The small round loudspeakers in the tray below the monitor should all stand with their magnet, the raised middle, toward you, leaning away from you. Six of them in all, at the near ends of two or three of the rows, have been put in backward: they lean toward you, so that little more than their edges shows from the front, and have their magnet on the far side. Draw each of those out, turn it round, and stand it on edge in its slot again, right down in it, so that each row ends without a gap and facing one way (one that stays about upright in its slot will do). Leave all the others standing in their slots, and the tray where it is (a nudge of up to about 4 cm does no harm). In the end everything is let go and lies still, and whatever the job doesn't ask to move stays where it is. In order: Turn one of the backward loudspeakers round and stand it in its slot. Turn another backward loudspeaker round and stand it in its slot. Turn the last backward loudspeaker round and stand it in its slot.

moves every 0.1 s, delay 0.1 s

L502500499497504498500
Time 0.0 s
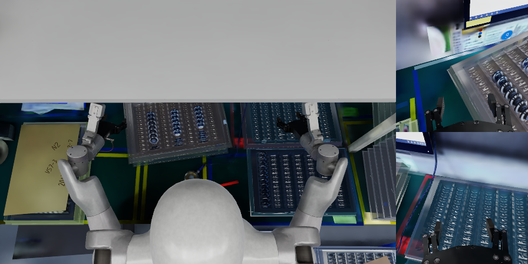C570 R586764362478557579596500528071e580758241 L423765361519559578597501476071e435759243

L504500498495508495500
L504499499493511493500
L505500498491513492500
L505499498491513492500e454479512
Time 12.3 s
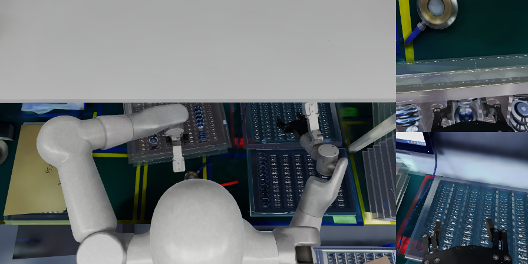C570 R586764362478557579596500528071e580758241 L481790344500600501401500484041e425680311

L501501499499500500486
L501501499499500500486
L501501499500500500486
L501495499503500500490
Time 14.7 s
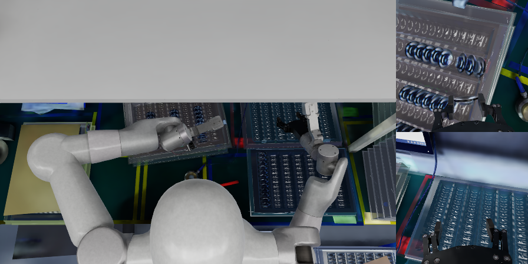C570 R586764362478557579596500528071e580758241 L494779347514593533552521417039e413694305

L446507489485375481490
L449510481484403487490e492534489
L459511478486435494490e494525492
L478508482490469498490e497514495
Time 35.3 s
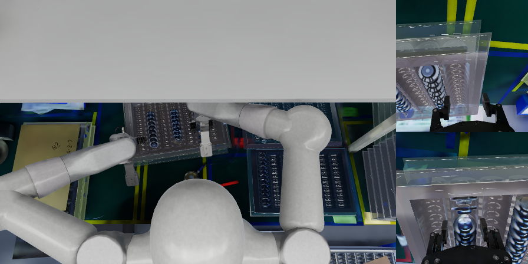C570 R505787356499600505402500483051e565682317 L440776343494591540401500484052e386682276

R501500490
R500499494
R500499496
R500500495
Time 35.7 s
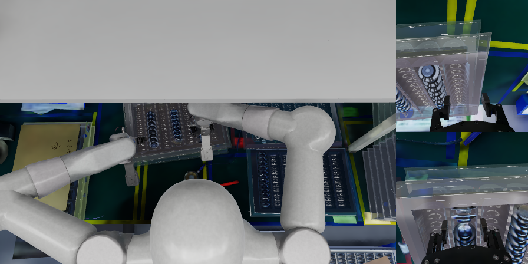C570 R505788352499600504401500483051e568683317 L440776343494591540401500484052e386682276

R500500494e506506500
R501500494e506507500
R500501494
R500501497
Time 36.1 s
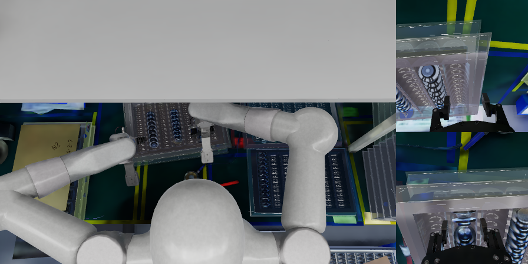C570 R506788351499600504401500483051e569684317 L440776343494591540401500484052e386682276

hold
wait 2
R499504499
R500508500499500500500
R500506500499500500472
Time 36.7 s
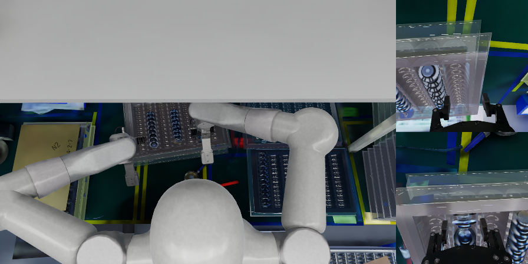C570 R505789350499600504401500483051e569684317 L440776343494591540401500484052e386682276

R500503500500500499472
R500501500500500500483
R500501500500500500486
R500501500500500500486
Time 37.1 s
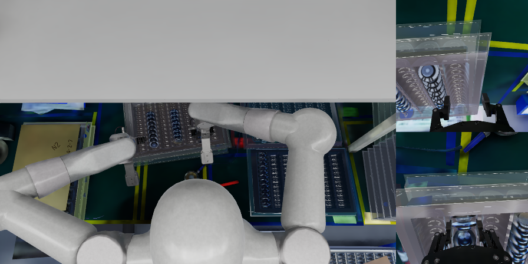C570 R505790350499600504402500483039e569684317 L440776343494591540401500484052e386682276

R500501500500500500486
R500495500503500500490
R500489500505500501490
R501482501508500501490
R500478503510500502490
R499478502511500502490e517490496
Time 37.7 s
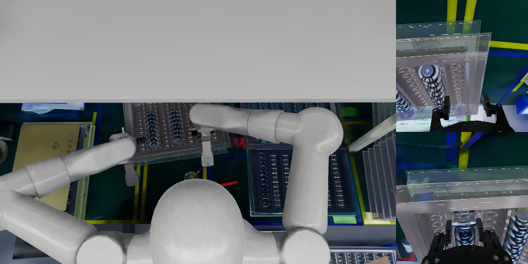C570 R506785351498599513401500483039e572682316 L440776343494591540401500484052e386682276

R499480503513500502490e516493495
R499488500507516505490
R500495499500532509490
R499499499498543512490
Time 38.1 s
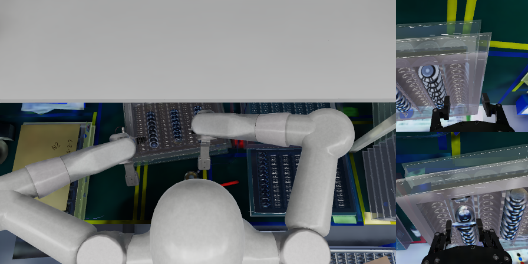C570 R505779352496596526400496501039e578680315 L440776343494591540401500484052e386682276

R500501498497550514490
R499501496497552515490
R500501497497552514490
R498501497497551515490
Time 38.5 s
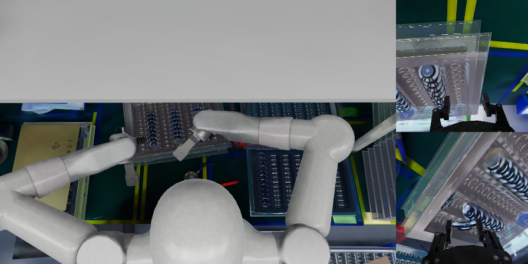C570 R506779352496596526431478569039e581689314 L440776343494591540401500484052e386682276

R498502497497552515490
R503503497497552514490
R498504494497529509490
R505497504500541509490e492466506
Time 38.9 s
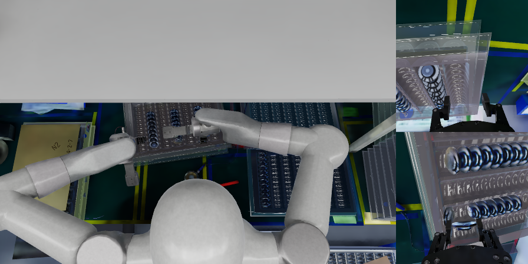C570 R503780350493597523492476597039e582698313 L440776343494591540401500484052e386682276

R507495506499558512490e498491501
R511496504497573514490e500494500
R516498501494587516490
R523498500491600517490
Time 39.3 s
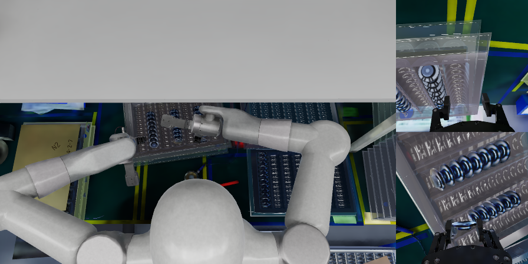C570 R497779353484595528527477594039e582695314 L440776343494591540401500484052e386682276

R532502495487608517490e506509497
R541506490482612517490e508524493
R547508487481595509490
R546512480481570503490e505516495
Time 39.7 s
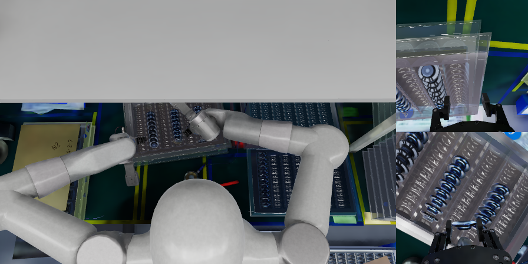C570 R495776357482592534580494559039e583699313 L440776343494591540401500484052e386682276

R532511478486537499490
R507502495497507500490
R499498501
hold
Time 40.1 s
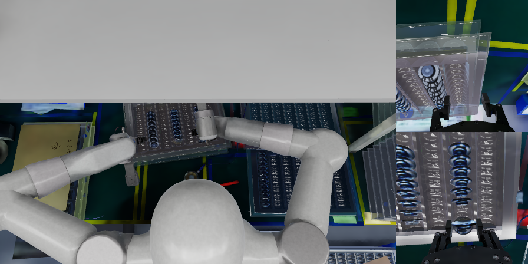C570 R505779352496597526599500517039e584703312 L440776343494591540401500484052e386682276

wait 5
R500503502498500500490
R499506504497500500490
R499511504496500499490
R499513504496500499490
R499515502496500499490
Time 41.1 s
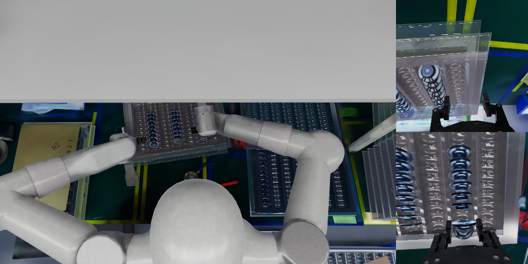C570 R505783354497598521599500517039e582706312 L440776343494591540401500484052e386682276

R498515501496500499490
R498513499
R499511497
R500508498
